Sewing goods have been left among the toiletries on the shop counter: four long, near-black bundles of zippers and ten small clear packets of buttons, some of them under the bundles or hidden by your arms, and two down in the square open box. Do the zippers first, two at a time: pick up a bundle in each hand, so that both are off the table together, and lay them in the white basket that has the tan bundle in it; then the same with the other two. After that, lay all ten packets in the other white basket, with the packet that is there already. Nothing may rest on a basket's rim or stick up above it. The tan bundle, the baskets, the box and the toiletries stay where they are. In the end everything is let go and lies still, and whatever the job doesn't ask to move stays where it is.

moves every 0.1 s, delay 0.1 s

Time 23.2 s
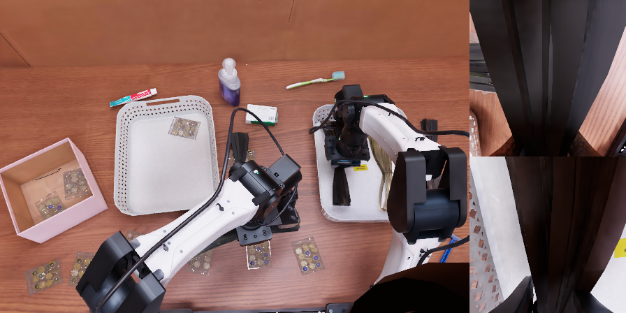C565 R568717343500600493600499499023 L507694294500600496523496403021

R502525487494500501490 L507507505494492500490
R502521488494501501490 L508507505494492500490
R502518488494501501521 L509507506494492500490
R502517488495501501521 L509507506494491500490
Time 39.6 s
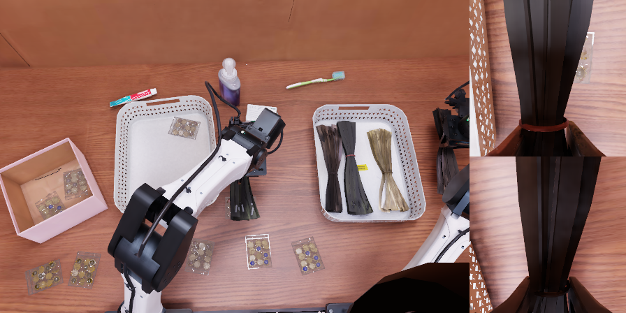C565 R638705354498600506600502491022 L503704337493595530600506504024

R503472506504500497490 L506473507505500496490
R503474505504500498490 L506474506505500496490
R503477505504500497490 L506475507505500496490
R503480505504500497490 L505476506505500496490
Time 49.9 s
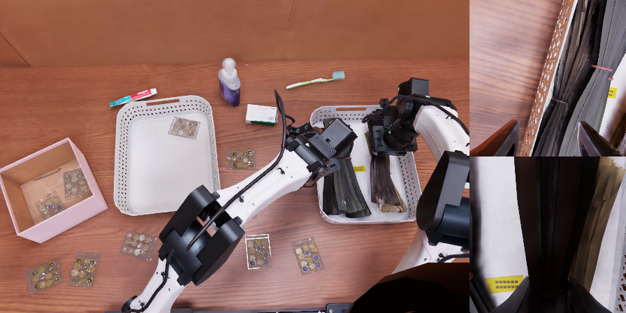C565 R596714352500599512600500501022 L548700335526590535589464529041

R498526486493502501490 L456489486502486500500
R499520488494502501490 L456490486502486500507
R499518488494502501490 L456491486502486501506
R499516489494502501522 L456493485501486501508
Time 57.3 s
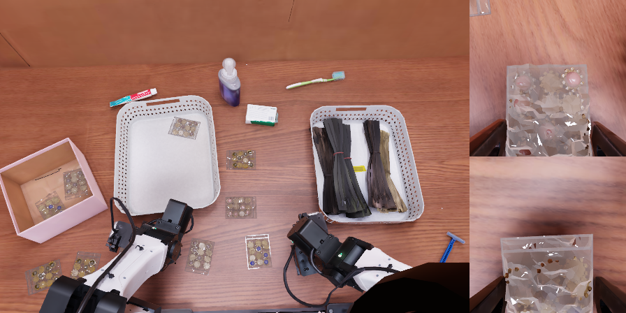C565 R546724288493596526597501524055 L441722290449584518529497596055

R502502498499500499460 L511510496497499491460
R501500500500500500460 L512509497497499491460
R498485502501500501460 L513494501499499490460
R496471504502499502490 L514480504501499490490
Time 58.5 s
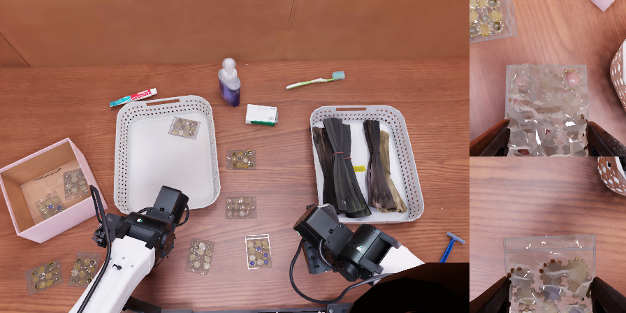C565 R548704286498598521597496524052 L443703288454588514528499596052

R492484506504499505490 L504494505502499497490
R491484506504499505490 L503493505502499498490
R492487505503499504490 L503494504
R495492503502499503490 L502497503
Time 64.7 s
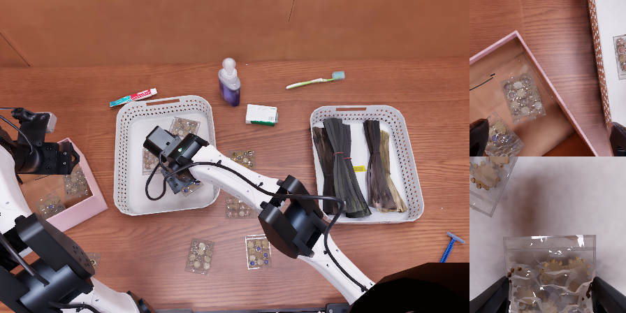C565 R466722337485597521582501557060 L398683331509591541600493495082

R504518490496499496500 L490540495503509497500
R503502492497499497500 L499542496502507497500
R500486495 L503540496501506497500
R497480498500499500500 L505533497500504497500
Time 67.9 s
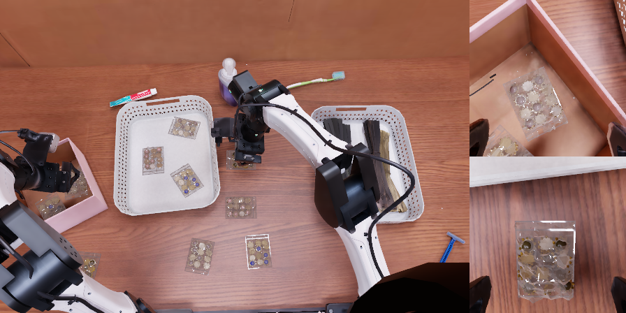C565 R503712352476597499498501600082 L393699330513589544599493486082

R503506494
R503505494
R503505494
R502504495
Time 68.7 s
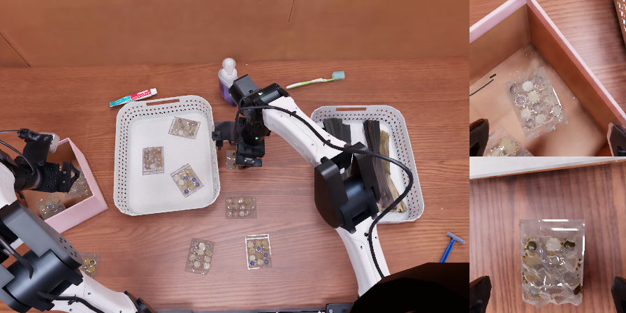C565 R503714351477597497498503600082 L393699330513589544599493486082

R501497501
hold
hold
hold
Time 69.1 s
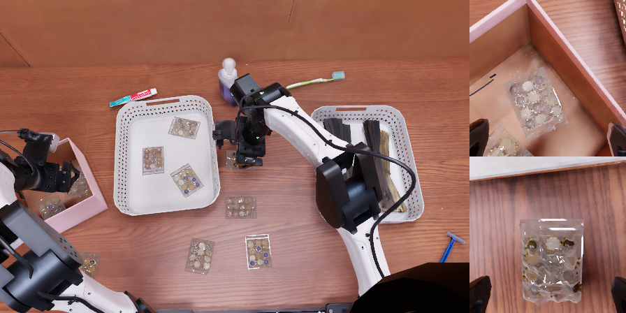C565 R503713351476597497499503600082 L393699330513589544599493486082

hold
R499514499500502499500 L498512498
R498528498499504499500 L496524496
R500538494497504498500 L498534494
R501541492496504497500 L501538495
R501538493496503497500 L502537498
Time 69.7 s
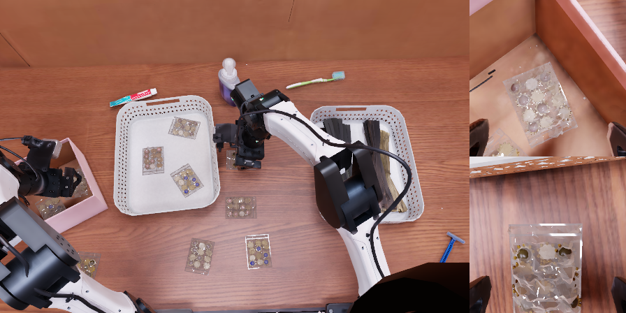C565 R503719352474597500500500600082 L392707329512589544599493487082

R501536492496503496500 L502536498
R501532492495502496500 L503530498
R502529491495502495500 L503523498
R502527492495502496496 L501517499
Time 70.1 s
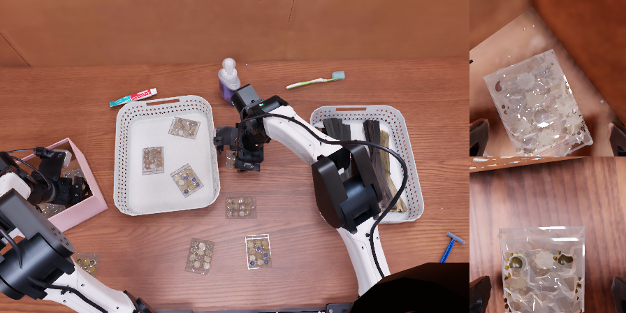C565 R503722352473596501501499600082 L392719328512589544599493487082

R503526492495502496500 L500515500
R503526492495502496486 L501513500
R502525492495502496488 L503515498
R503522493496502496483 L504515497
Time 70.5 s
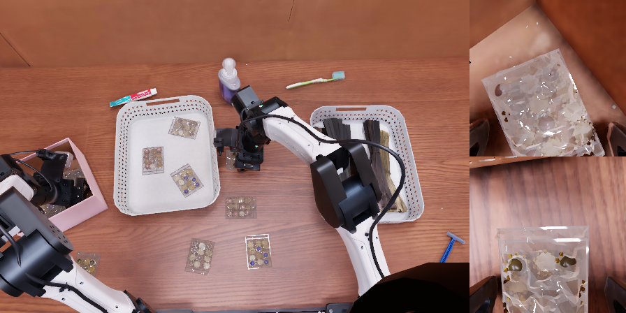C565 R503724352474596500502500600071 L391722329511588545599495486082

R503519494497501496488 L505515496498500497500
R503519494496500496460 L505515495498500497491
R502518493497500496460 L505516495497500497491
R503515495497500496460 L507516495497501497484
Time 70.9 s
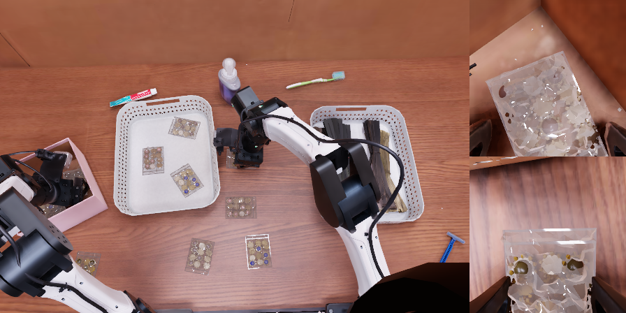C565 R503724352473596500503501600052 L390722330510588547599496487076

R502513497498500496460 L509515494496501496488
R501498499499500497460 L510515494496501496460
R500483501500500498490 L511514494496501496460
R498478504 L512514493496501495460
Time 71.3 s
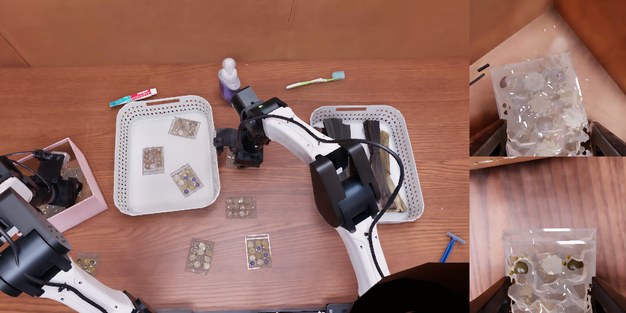C565 R503724351474597499503502600052 L388722330508587548599498487057

R496464506503500500490 L512515493496501495460
R495453508504500501490 L512515493496501495460
R496454507505499502490 L512515493496501495490
R495448509506499503490 L508508495496501496490
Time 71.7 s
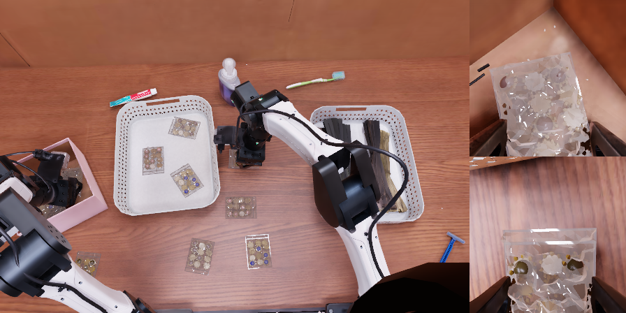C565 R504718350477597495503506600052 L388722330508587548599498487056

R496440507505499503490 L504501498497501496490
R495442510507499504490 L504499499497501497490
R494457512508499504490 L498487500499501498490
R496470507506499503490 L491474502500501500490
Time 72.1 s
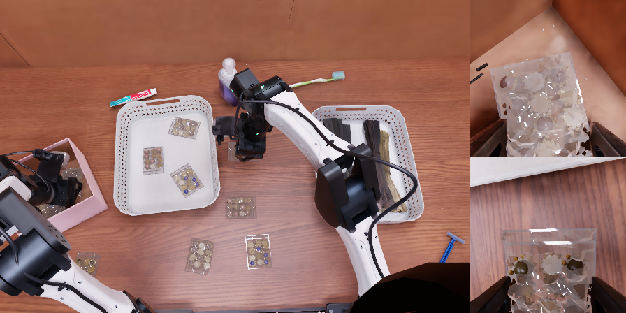C565 R504709350477597495503506600052 L389722330510588547599496487056

R496474506506499503490 L490464503
R496476506506499503490 L488454507504501504490
R497476506505499503490 L489445509506501505490
R498476505505499502490 L490438509507501506490
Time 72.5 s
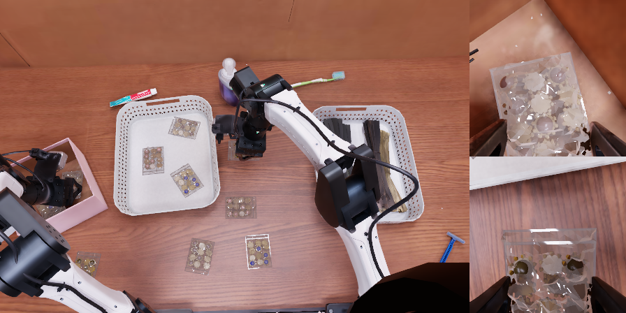C565 R504707351477597495503506600052 L390718327516590540598488487056

R497478506505499503490 L488438511508500508490
R498484504504499502490 L488440511508500508490
R499487502503499501490 L490446509507500506490
R499490501 L491451507506500506490
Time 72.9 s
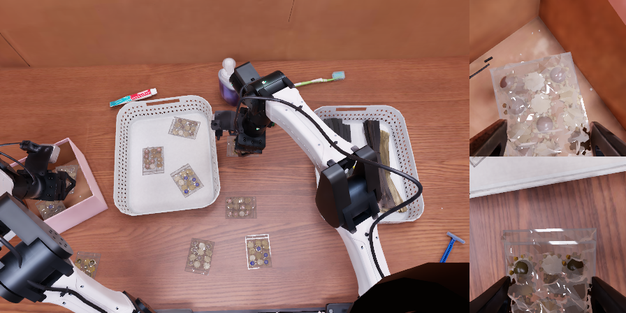C565 R503704352476597498503503600052 L390709327517590540598488487056

R500495501 L491453508507500507490
L491455508507500507490
L491457507507500507490
L492458507507500507490
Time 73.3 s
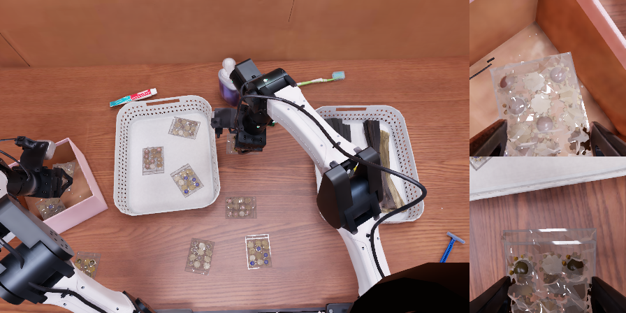C565 R503701352475597499502501600052 L390704327518590539598487487056

L492458507506500506490
L492458507506500506490
L491460508507500507490
L492465507507500507490
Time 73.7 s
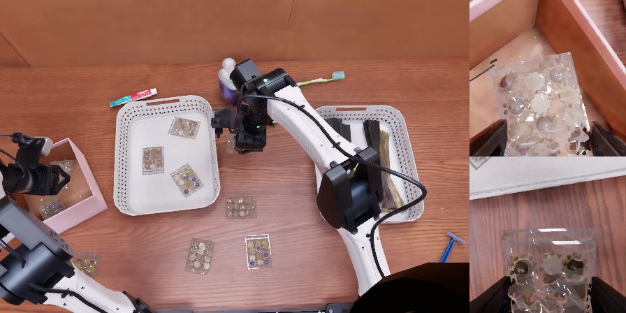C565 R503701352475597499502501600052 L390701327518590539598486487056

L493468506507500507490
L493468506507500507490
L493468506507500507490
L494471505506500506490
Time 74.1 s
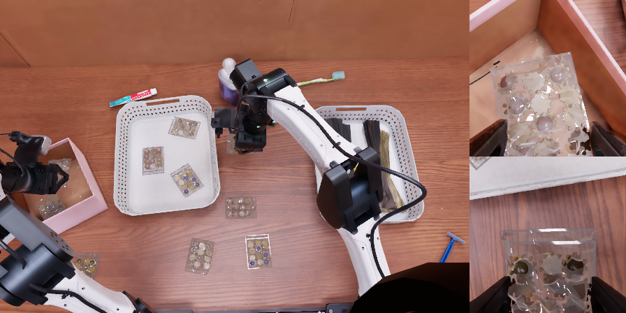C565 R503701352475597499502501600052 L389698327517590540598488487056

L496482503504500504490
L499494501
L500502499
L500503500
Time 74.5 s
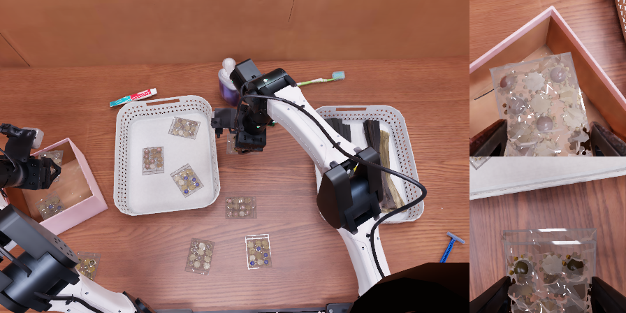C565 R503701352475597499502501600052 L388692329512589544599493487056

L500503500
L501503500
L501503500
L501503500
L501502500
L501502500
L501502500
L501502500
R489497494499508498490 L506493503498500500490
R477494488498515496490 L511484507498499500490
R465494484498521496490 L515481513498498501490
R459501484498525497490 L518481519499498502490
R462512485497528497490 L523489519498497501490
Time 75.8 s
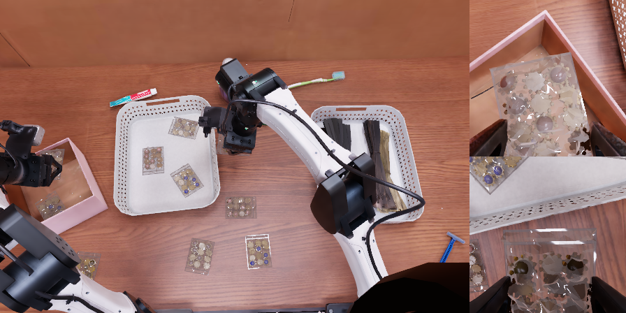C565 R495695348477597503512500599052 L390690330513590542599492487056

R465519486497530497490 L524495517498496501490
R467520486498531498490 L524499516499495501490
R465518487500531500490 L524501515499495501490
R465521487500532501490 L526505512497495500490
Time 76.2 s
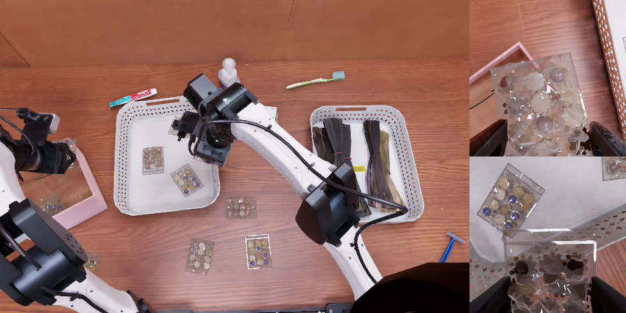C565 R483696342478597509535499594052 L397690336512590541599492488056

R467526486498532501490 L525507512497495500490
R471535486497532500490 L525508512497495500490
R473541488497531500490 L525510511497494499490
R476543493498531499490 L524511511497494499490
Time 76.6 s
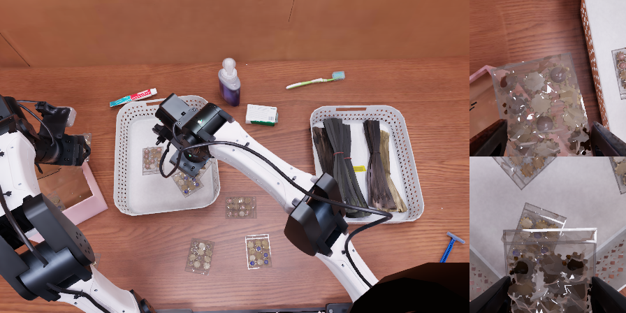C565 R471698337477596516558501581052 L404692341511591540599492490056

R481545495498531499490 L523513511497494499490
R489551498498525497490 L523513512497494500490
R497554499498519496490 L523515512496495500490
R504556499497514494490 L523516512496495499490
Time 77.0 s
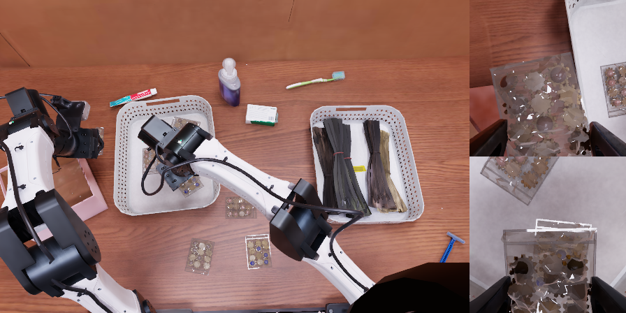C565 R464709334481596520576502565052 L411693347510591541599492493056

R509554496497509493490 L523518512496494499490
R510552495497506493490 L523522511495494499490
R509541494497504494517 L524525510494494499490
R507532494498503494517 L524526510494494499490
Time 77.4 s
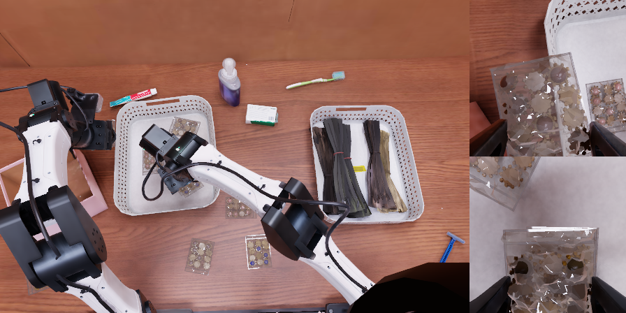C565 R464717335483597520581501559052 L418694352508590542600493496056

R506525495498502495515 L523525511495494499490
R505522496498502495500 L523524511495494500490
R503509497499502496500 L523525512496494500490
R502496498499502497500 L523525512496495500490
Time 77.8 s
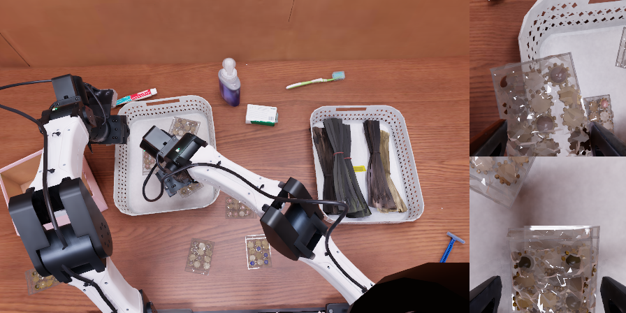C565 R465718335485597520581501559067 L425697358507590542600493499056

R500480501501501500500 L520524509496495500490
R499472502503500503500 L517524506496495500490
R501468501503500503500 L515522506496495501490
R501470501503500503500 L511520502496496501490
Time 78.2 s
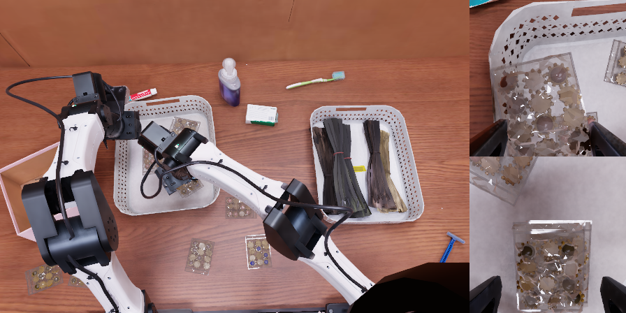C565 R465713334485597519581501559067 L430700362506590543600493501056

R507466501502492502500 L512524502496495501490
R514465500500485500500 L514527505496495501490
R521468495498478498500 L517534504496495501490
R525471495497475499500 L518539503495495501490
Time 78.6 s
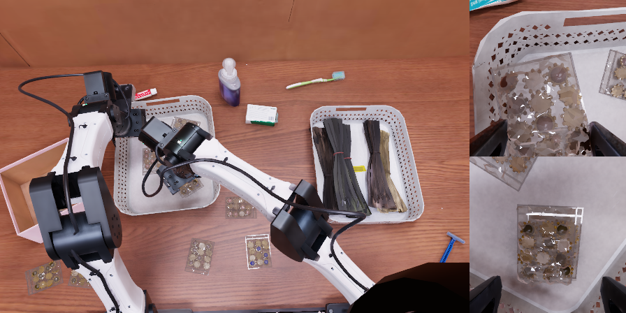C565 R468706332486597517576499565067 L433703365505589544600493504056

R529478493498474500505 L515540500495495501490
R533488487497473499505 L512540499496494502490
R533498484498471500507 L509545497496495502490
R534504482498471501505 L508550495495495502490
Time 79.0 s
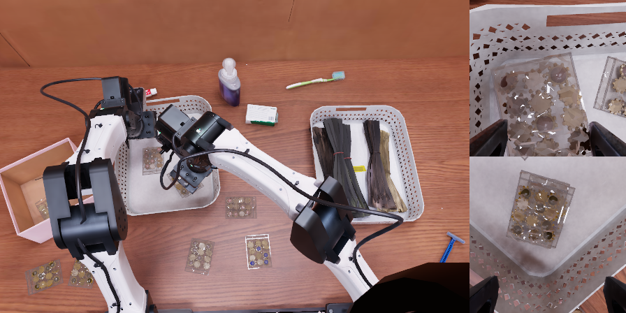C565 R477698330483598512558500582073 L438711368503589546600493506056

R536506481498471501507 L506551492494496501490
R536506480498471502505 L504548490494497501490
R535508481499470503506 L504537490495498501490
R534510480499470503500 L504529491495499501490
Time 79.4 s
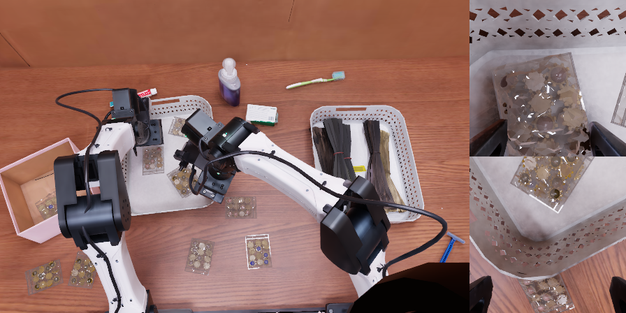C565 R488699325480598505533502594081 L438721369502589546599493509056

R532514481499470503500 L504527488494499501514
R530518481500470504500 L505526488493499501513
R525529484500477503500 L506512490494499501511
R521537486500485502500 L505498493495498501500
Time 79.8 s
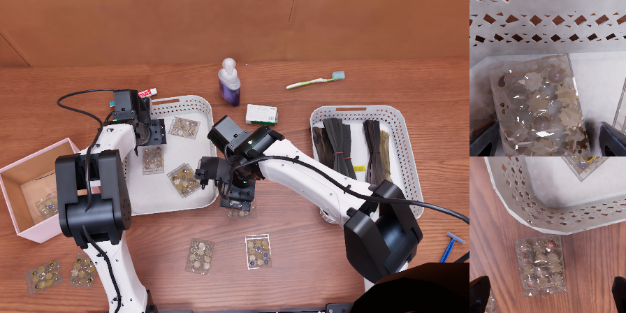C565 R498703320477597500506501600083 L439722370502588547599493508068

R516536488499491501500 L505492495496498501500
R513524489498495500500 L504477497
R508511493498497501500 L504463498
R505505496 L503454503503500502500
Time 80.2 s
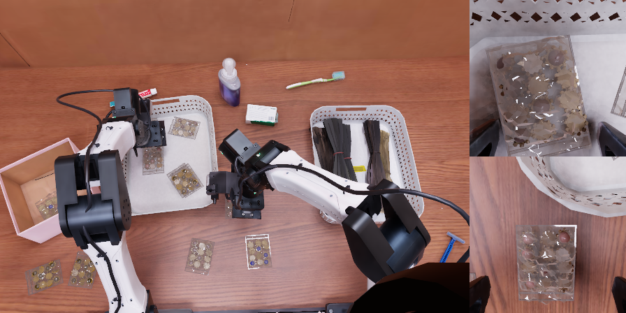C565 R502711317477597499496500600083 L439721366503592540599493509068

R505503496 L500448498504501502500
R505504496 L499451487502502501500
R505504496 L497456477499502500500
R504503497 L499467471499503500500
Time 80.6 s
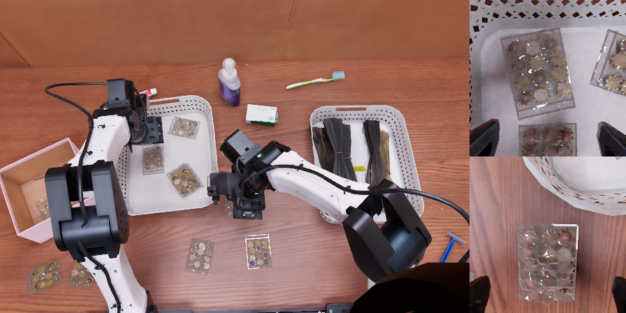C565 R502712317476597499495500600083 L440709361503593537599493508068

R502502498 L498478466499503500500
L499489459497503500500
L500497455496503500500
L501500454496504499500
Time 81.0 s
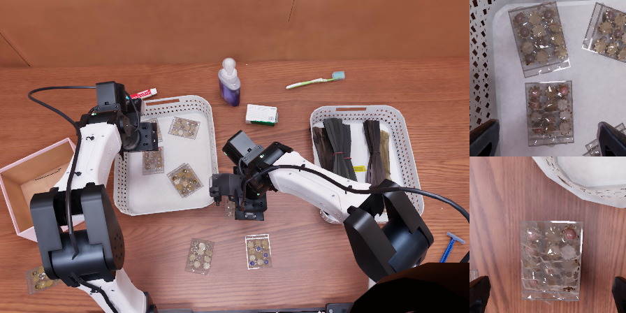C565 R503712316475597497495501600083 L440702351505593535600493506068

L500500454496504499500
L499500454496504499500
L498500455497504500506
L497501455497504500506
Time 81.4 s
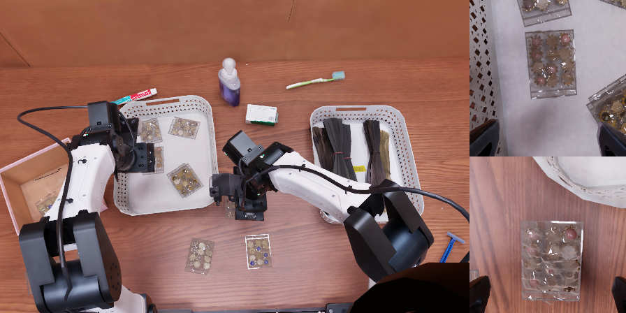C565 R503712316475597497495502600083 L439702336507595531600492503069

L495502455497504500505
L493503455497504500500
L490503456497504500500
L489503457497504500500
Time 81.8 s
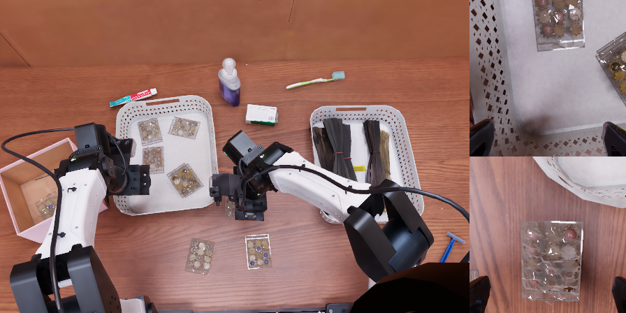C565 R503712316475597497495502600083 L437701322508596528600491501075

L487503459497505501505
L486504460497505501505
L484504461498506501505
L483505461498506501500
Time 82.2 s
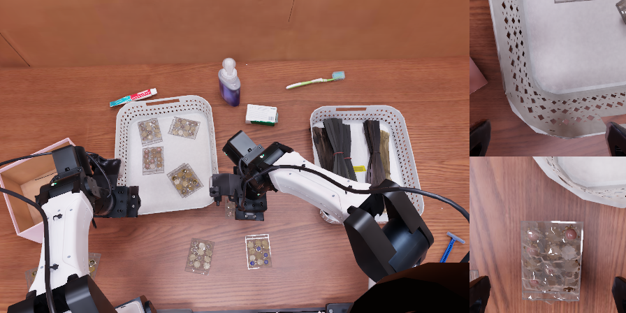C565 R503712316475597497495502600083 L432701309508596525600491500080

L482504463498507502500
L481504465498507502500
L480505466499507502500
L480506466499507501500
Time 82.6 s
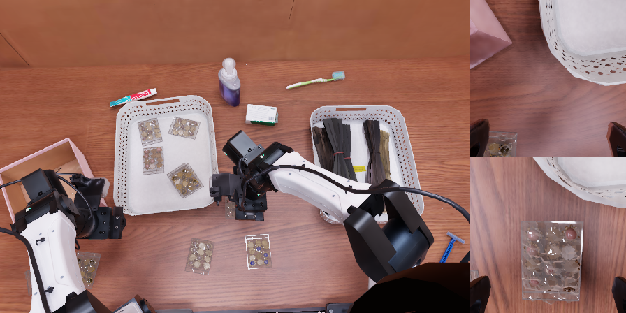C565 R503712316475597497495502600083 L424701298507597524600493499082

L480510466499508501500
L481513468499508500500
L491511478498508499500
L493513483499507500500
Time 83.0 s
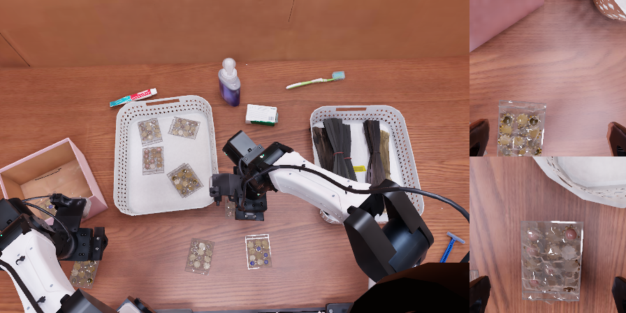C565 R503712316475597497495502600083 L415702288505597524600495497082

L492516484499506500500
L491518483499504499500
L496515488499504498500
L500516492499504499500
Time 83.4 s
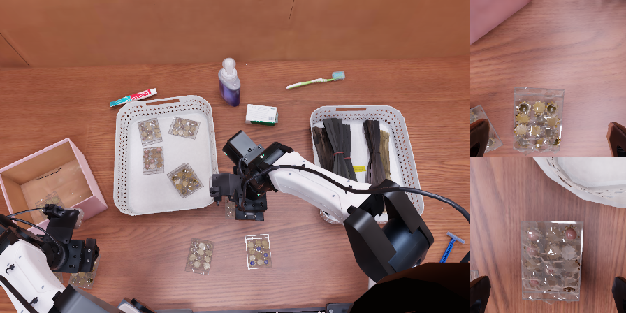C565 R503712316475597497495502600083 L410705283504597524600498493082

L501517495500503499500
L502518494
L502517494499501498500
L503516495
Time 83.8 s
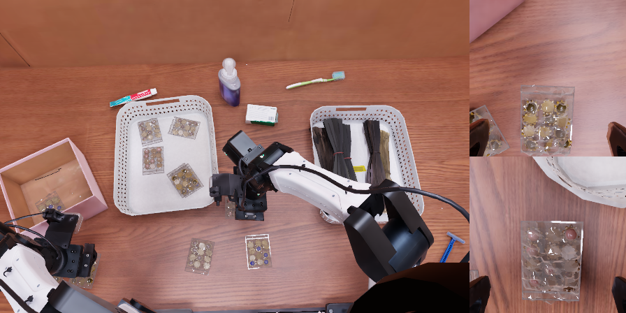C565 R503712316475597497495502600083 L408708282502597525600500491082

L503515495
L503516494499500498500
L504514495
L506511495498500497500
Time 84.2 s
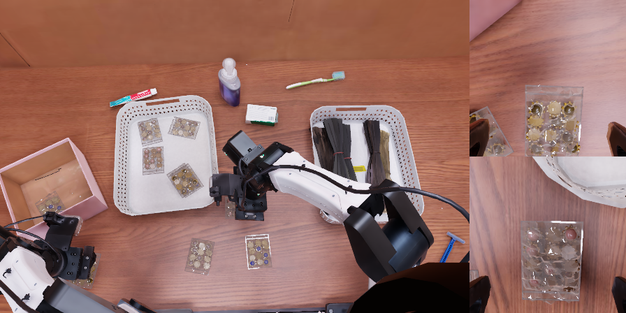C565 R503712316475597497495502600083 L407711281501597525600502491082

L506509496498500497500
L505508496498500497500
L506508496499500497500
L505508497499500497500
L505507497
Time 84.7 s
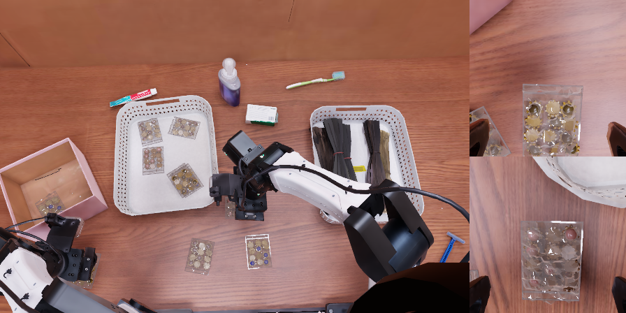C565 R503712316475597497495502600083 L408712281502597525600501490082

L503504499
L502502500
hold
hold
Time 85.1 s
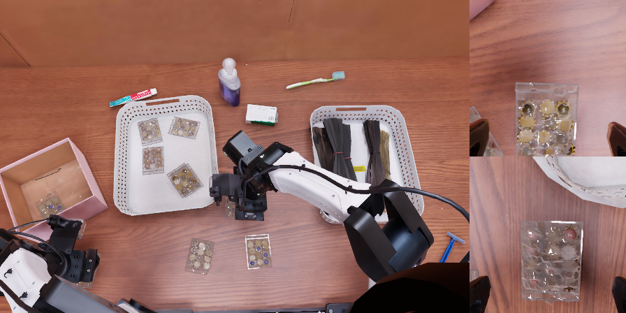C565 R503712316475597497495502600083 L408713280503597524600499490082

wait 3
R500512498500504499500 L500510499
R501525497499507498500 L500520497
R502533495498507497500 L503527496
R502537494497505496500 L504529497
R502536493496503496500 L503524498
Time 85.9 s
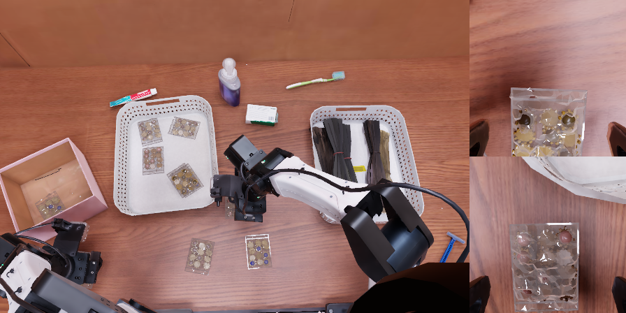C565 R503717318474596502499498600083 L408720280502597525600500491082

R503534492495502496500 L503519498
R502525492496501496500 L503512498
R501519493497501497500 L506512496497501497500
R501515494497501497495 L506512495497501497500
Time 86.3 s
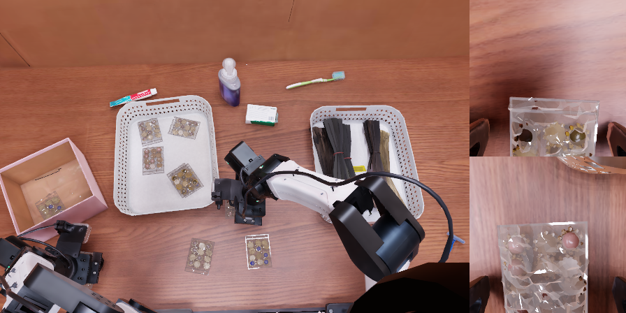C565 R503723318475597501501499600083 L407723281501596527600501491082

R501514493496501497495 L506513495497501497500
R501514493496501497485 L506513495496501497486
R500514493496501497488 L507513495496501497486
R500511494497501498483 L507511493495501498481
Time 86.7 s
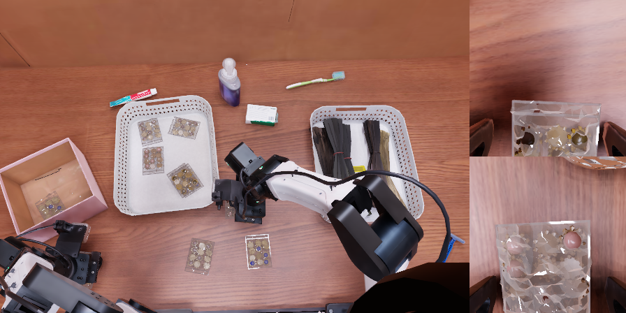C565 R503724317475597501502500600070 L407723281501596529600501491072

R500500500500500500488 L500500500500500500488
R500500500500500500494 L500500500500500500494
L499495500
L500496500
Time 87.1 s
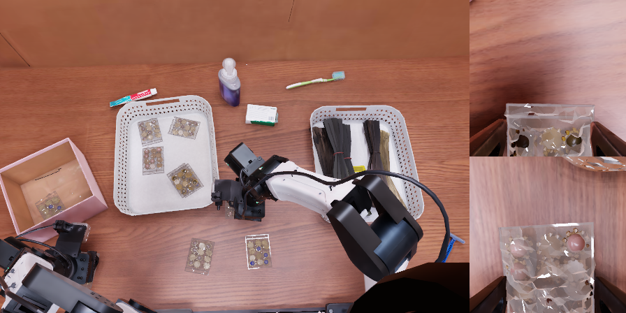C565 R503724317475597500502501600057 L407723282502595530600501491057

R499501502500499499460 L502498497496501499460
R497503503499498498460 L503500494492501499460
R497503503499498498460 L503501494492501499460
R497503503499498499460 L501502494493500500460
